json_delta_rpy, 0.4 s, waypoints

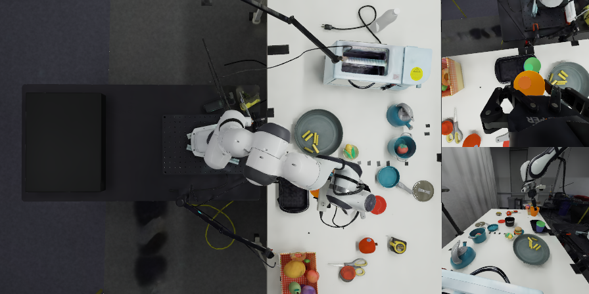R 426 -224 221, -35 7 -94, 14 99 2, 77. Camera -50 -53 1992, 2 1 -100, 100 -1 2

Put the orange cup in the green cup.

{"arm": {"position": {"x": -57.4, "y": 51.5, "z": -1.5}, "rotation": {"roll": -1.5, "pitch": -0.2, "yaw": -15.8}, "grip": 0.42}}
